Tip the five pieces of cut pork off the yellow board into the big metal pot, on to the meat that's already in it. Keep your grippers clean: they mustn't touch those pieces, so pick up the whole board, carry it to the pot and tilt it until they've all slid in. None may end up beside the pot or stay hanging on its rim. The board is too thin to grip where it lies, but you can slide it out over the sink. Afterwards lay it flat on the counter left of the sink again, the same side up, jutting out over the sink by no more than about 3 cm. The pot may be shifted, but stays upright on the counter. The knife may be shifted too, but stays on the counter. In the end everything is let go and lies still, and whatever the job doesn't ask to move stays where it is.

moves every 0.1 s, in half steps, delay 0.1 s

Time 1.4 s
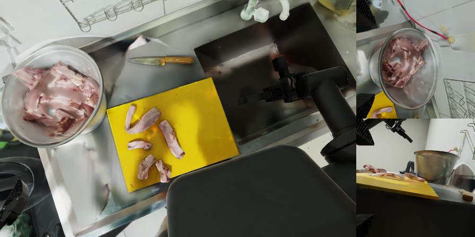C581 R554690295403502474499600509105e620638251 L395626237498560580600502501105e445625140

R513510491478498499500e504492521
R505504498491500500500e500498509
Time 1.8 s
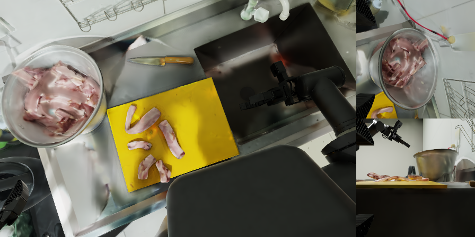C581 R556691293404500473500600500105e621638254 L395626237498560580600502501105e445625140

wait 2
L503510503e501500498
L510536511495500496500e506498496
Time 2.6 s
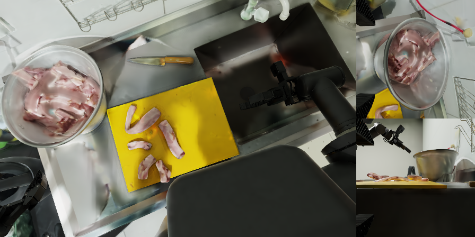C581 R556691294404500473500600500105e620638254 L402645242504566575600493501105e448624138

L605646515484502473500e532492482
L620642506484502473500e534488483
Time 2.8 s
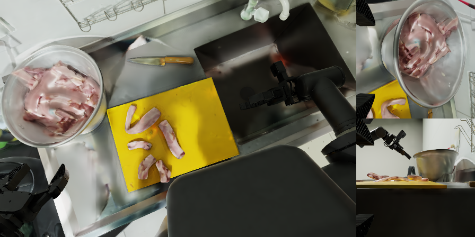C581 R556691294404500473500600500105e620638254 L411659244510569571599485501105e451623136

L629628497484500473500e534488483
L628610490486498474500e532488484
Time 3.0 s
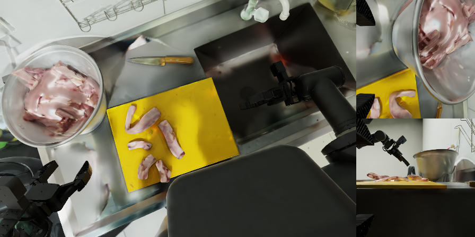C581 R556691294404500473500600500105e620638254 L424672244515572568597477503105e455622134

L616586486488500477500e529488485
L594562486490500482500e523490488
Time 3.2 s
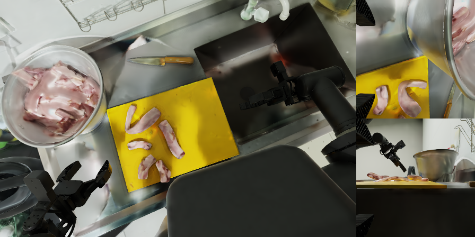C581 R556691294404500473500600500105e620638254 L435681243521573565595470504105e458621133

L560536490493498490500e514492493
L527514494e506496496
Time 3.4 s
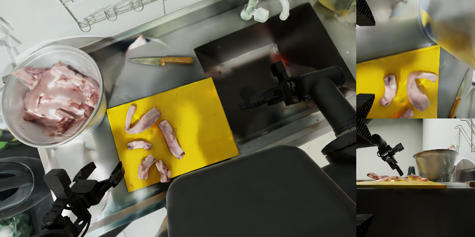C581 R556691294404500473500600500105e620638254 L442686242523574563594466506105e459620132

L507502499
hold
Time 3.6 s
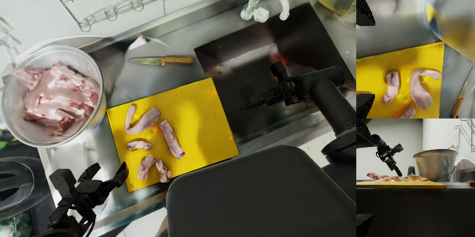C581 R556691294404500473500600500105e620638254 L442686242523574563594466506105e460620132

hold
hold
R496502498500498500460 L505506502501502498460
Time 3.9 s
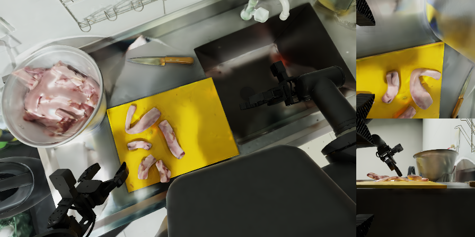C581 R556691294404500473500600500105e620638254 L442686242523574563594466506105e460620132

R490506498500496500460 L509512504501502498460
R488508497501496498460 L511518505500500500460
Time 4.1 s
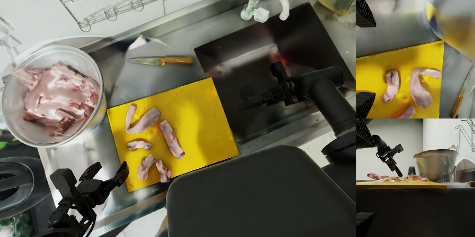C581 R555692293404499472500600500087e620638255 L443687242524574563594465505090e459620132

R488508497501496498460e508490517 L510516507500500500460
R490508498501496498463e511486520 L510516507500500500472
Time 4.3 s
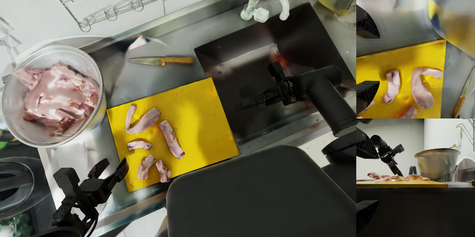C581 R553692293404499472499600499060e620637256 L445689243524574563594465505061e460620132

R495512498501494498474 L507516508500500500483
R491510496500496500486 L508514506500500500492
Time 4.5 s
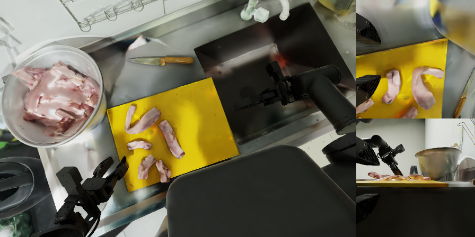C581 R552693293405500470500600499038e620637258 L445690244524574563594465505047e460621133

R488508497501496498495 L505514504
R488508497e502494516 L513508506
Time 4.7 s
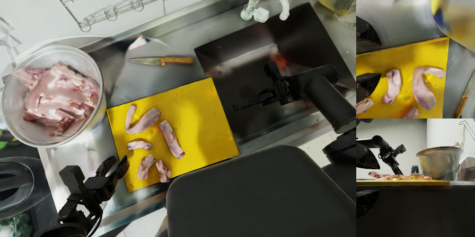C581 R551694292405500469500600499034e620637259 L446692244524574563594466505045e460621133

R488508497502496501500e503492519 L520504509
R494512495501494498500 L524500511
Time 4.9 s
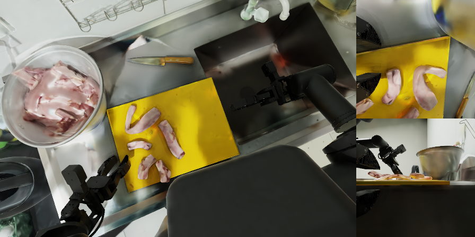C581 R550694292405500468500600500034e620636260 L448692245523574563594466505045e460622133

R490510498 L524500511
R496506500 L526500512
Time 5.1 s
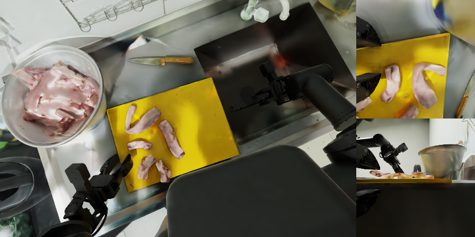C581 R549695292406500467500600500034e619636261 L449692246522575563594467506045e461623133

R498504499 L534500513e496504505
Re506490511 L534500511e494504504
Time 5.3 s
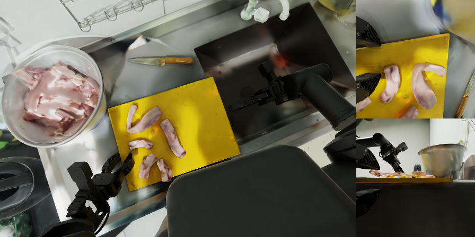C581 R549695292406500467500600500034e619636262 L451692247522575563594467506045e461623134

Re507490514 L535500509
R505504498 L535500509
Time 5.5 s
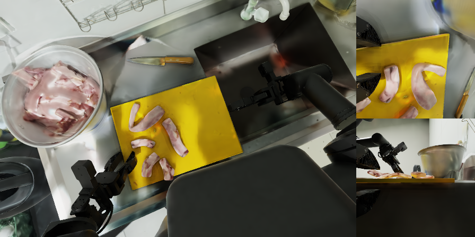C581 R548695292406500467500600499034e620636262 L453692248522575563594467506045e461623134

L537500510
L534500511
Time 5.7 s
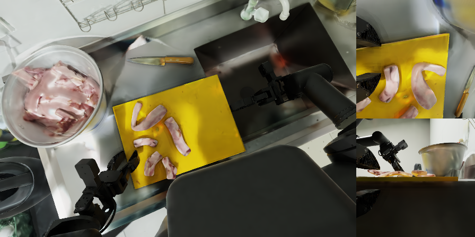C581 R549696292406500466500600500034e620635263 L455692249522574563594467506045e461624135

L534500511
L533500509
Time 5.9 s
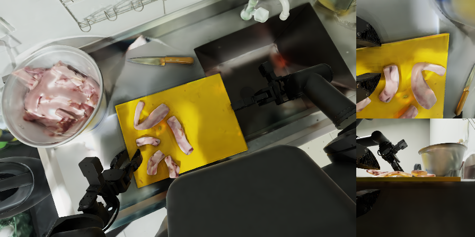C581 R549695292406500467500600499034e620635263 L458692250522574563594467506045e462625135

Re505492513 L535500509
Re505490513 L535500509e493506506
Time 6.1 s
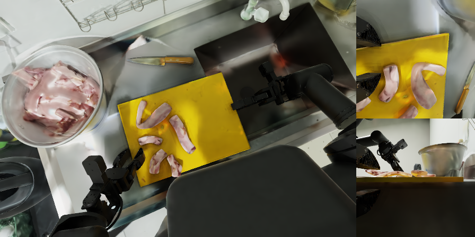C581 R548695292406499467499600500034e621635263 L460692251522574563594467506045e462626136

R503504499 L535500509e491506505
L533500509
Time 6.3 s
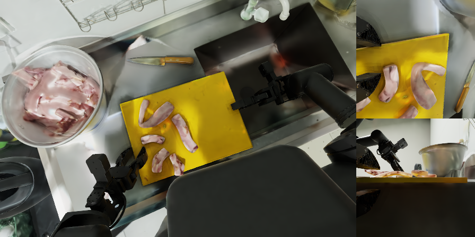C581 R549695292406500466500600500034e621634264 L462692252522574563594467506045e462626136

L533500510
L535500509
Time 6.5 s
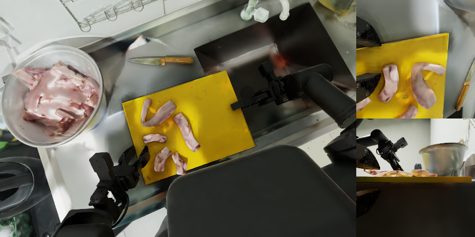C581 R549695292406500466500600500034e621634264 L464692253522574563594467506045e462627137

L535500509
L535500509
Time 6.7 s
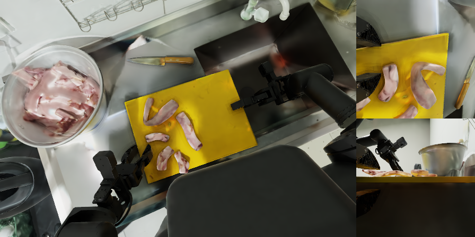C581 R549695292406500466500600500034e621634264 L467692254522574563594467506046e463628138

L533500509e494508508
Re503492512 L533500509e490508507
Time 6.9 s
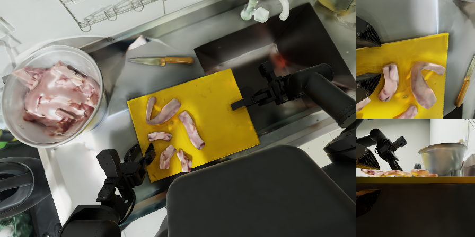C581 R549695292406500466500600500034e621634264 L469692255522575563594467506046e463629138

Re503492512 L535500509
L535498509
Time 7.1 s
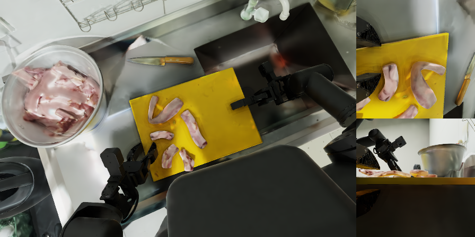C581 R549695292406500466500600500034e622633265 L471692256522574563594467506046e463630139

L533498509
L533500510
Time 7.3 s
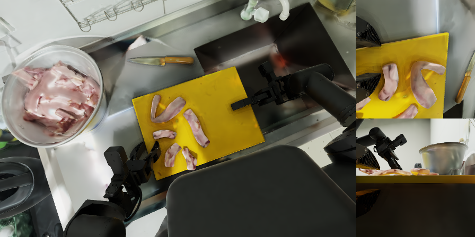C581 R549696292406501466501600500034e622633265 L474692257522575563594467506046e463631140

L533500510
L535500509e493510510
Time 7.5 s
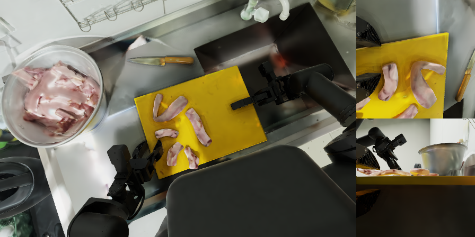C581 R549695292406500466500600500034e622633265 L476692258522574563594467506046e464632141

L533500509e491510511
R494500499 L516496503
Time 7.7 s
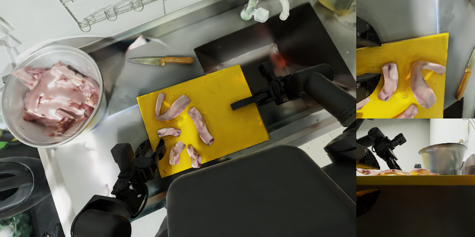C581 R549695292406500466500600500034e622633265 L478692259522574563594467506046e463633141

R486500496 L498492495
R481498494 L482488492
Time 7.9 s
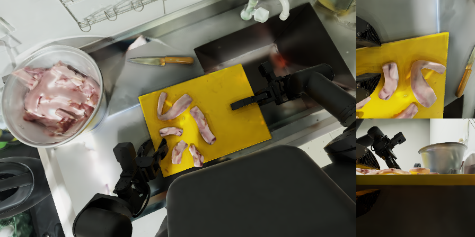C581 R548696292406501466501600500034e622633265 L479691259524574563594465505046e463632141

R479498493 L475490491
R489498495 L475492491505498494500
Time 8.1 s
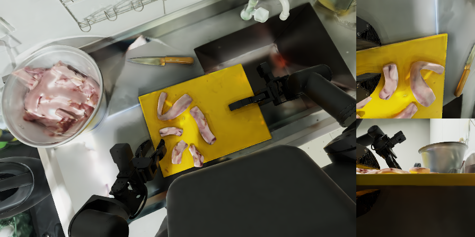C581 R546696291406501466501600500034e621633264 L477690259524574563594465505045e462631140

R495496498 L476496489510496487500e476454465
R498498499499498502466e503494508 L473504481510496487500e478448461
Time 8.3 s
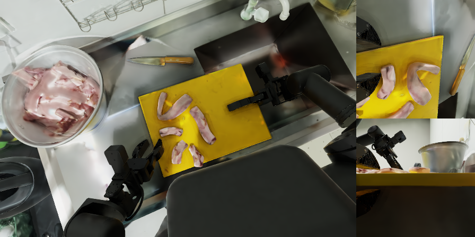C581 R545696291406501466501600500034e621633265 L475688259527569567592460504045e460628138

R498496499499498502466e502494510 L474504480510496487500
R498498499500498500476 L473504481510494487500
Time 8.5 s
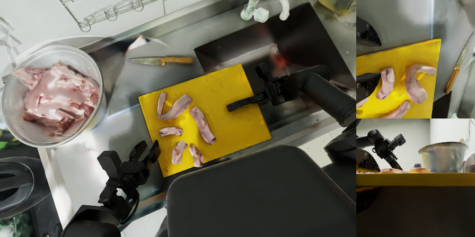C581 R545695291406500466500600500008e621633265 L473688257530564570589455503045e459623134

R498500499500500500492 L473504481510494487500
R498500499500500500492 L472502483510496487500
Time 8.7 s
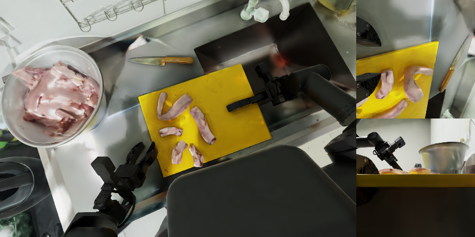C581 R545695291406500466500600500008e621633265 L470687256532559574587451502045e460620132

R498500499500500500492 L474502484510496487500
L481504489505496494500
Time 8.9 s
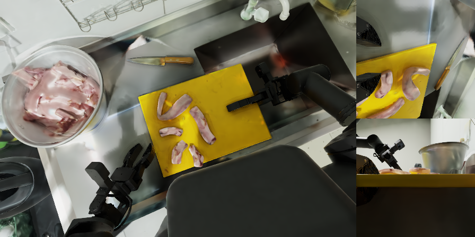C581 R545695291406500466500600500008e622633265 L468687255534554577584446501045e461618131

R500494500 L486498492506496492500
R500488500 L487486494510496487500
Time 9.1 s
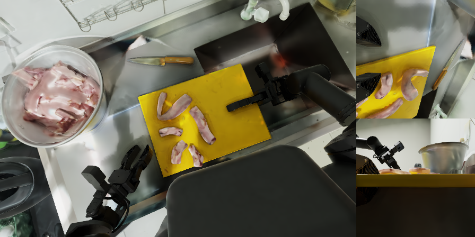C581 R545695291406500466500600500008e622633265 L467686255535551578583444500045e462617130

R501478498 L483490490511494485500
R500470500 L483488490513494486500
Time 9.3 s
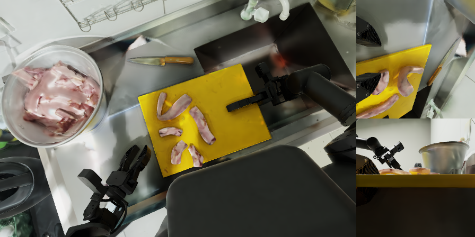C581 R545694290406501466501600500008e623632265 L466684254536546581580439498045e463617130

R501464503 L483488490513494486500
R498460504 L484488493511494485500
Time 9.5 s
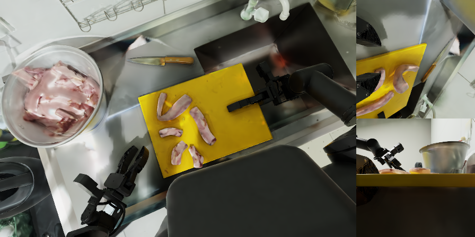C581 R546693290406503465503600500008e625630264 L464683253537539584576435496045e464616129

R498456505499500506492 L484488493510496487500
R495452506499502508492 L482486492512496488500
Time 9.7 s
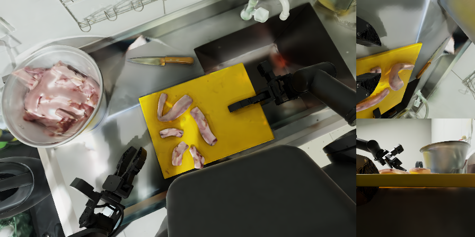C581 R546691289407505465505600501008e626629264 L463681253538534586573432495045e465616129

R492458507498502510492 L487494494508496493500
R491466509500502511492 L495502498
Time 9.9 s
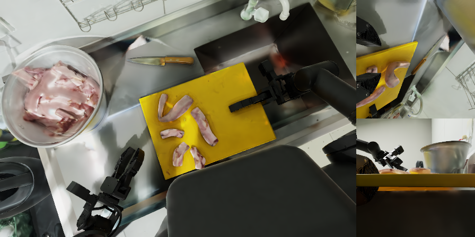C581 R546690289406505465505600500008e627628264 L462680252538530588571430493045e466616129

R492472507500502511492
R492472507500502511492
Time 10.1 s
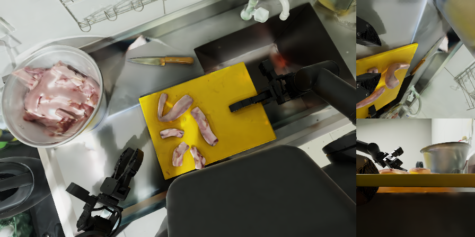C581 R546690289406505465505600501008e627628264 L462680252538530588571430493045e466616129

R491472509498502510492
R491472509498502510492
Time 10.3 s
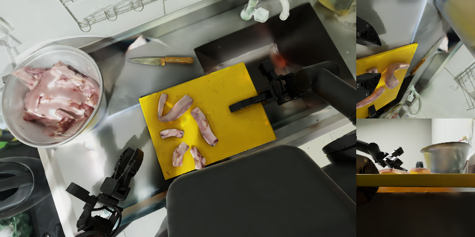C581 R546689289406504465504600500008e627628264 L462680252538530588571430493045e466616129

R491478509501502507492
R496486505
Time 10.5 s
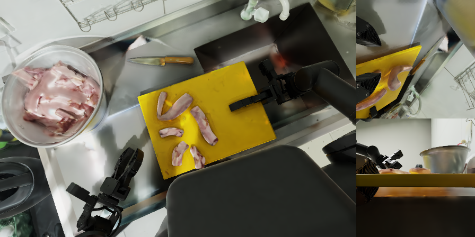C581 R545687290406502465501600500008e627628264 L462680252538530588571430493045e466616129

R499494502
hold
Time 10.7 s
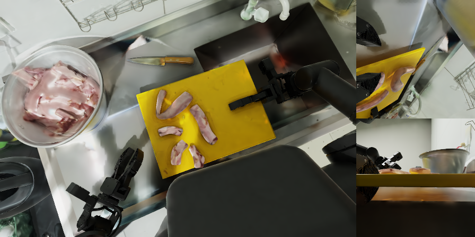C581 R545686290406501466501600501008e627628264 L462680252538530588571430493045e466616129

hold
R499490506497502501492e502498501
R497468521497506501492e509490500
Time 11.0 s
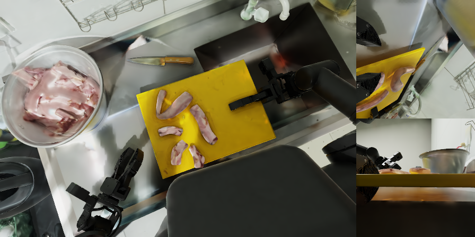C581 R545686291406500466501600500008e628628264 L462680252538530588571430493045e466616129

R494436537498510499492e519478497
R494404541500508500492e528468497
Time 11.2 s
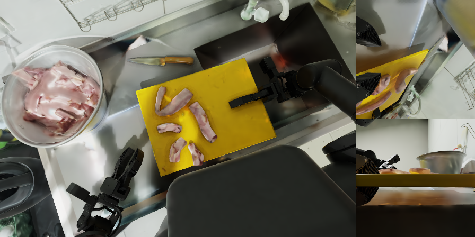C581 R544680294405501469501600498008e629626263 L462680252538530588571430493045e466616129

R494380532e529462498
R495368515501498503492e529460498
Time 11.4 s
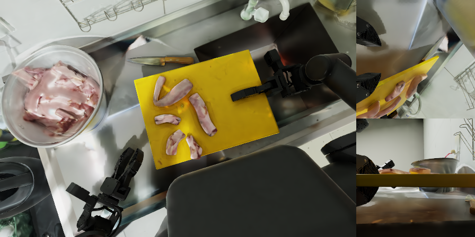C581 R544668298404500471500600498008e632622263 L462680252538530588571430493045e466616129

R498370495501492503492e529458500
R501384478502486501492e523462502
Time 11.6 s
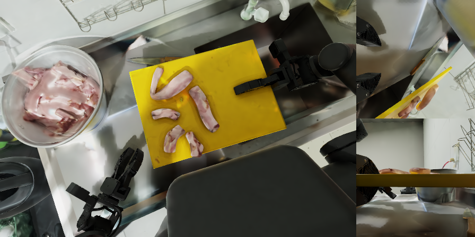C581 R543655298405498469499600497008e635618263 L462680252538530588571430493045e466616129

R502412472504486500492e517470501
R503448479505490498492e512480499
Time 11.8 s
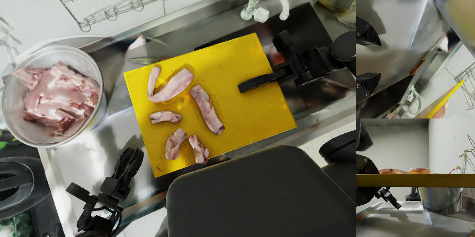C581 R543645295407499464499600498008e637615263 L462680252538530588571430494045e466616129

R501480492e504492500
hold
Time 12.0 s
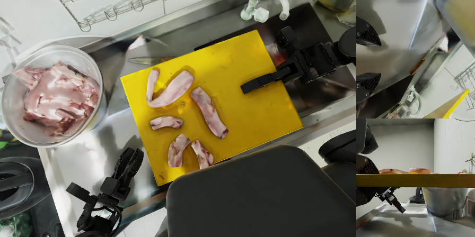C581 R543642293408500462500600500008e637614263 L462680252538530588571430494045e466616129

hold
hold
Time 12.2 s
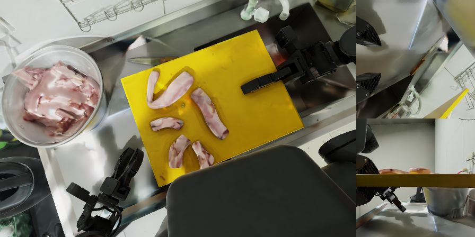C581 R543643293408500462500600500008e637614264 L462680252538530588571430494045e466616129

hold
hold
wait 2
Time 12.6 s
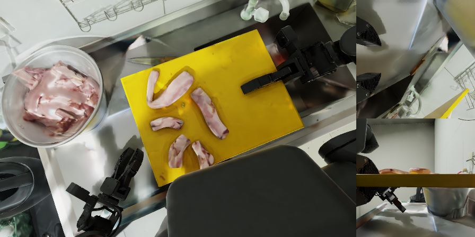C581 R543642294408500462500600500008e637614263 L462680252538530588571430494045e466616129

hold
R496500498e499502497
R480504495501500503492e496510498
R457510489505502504492e490518498
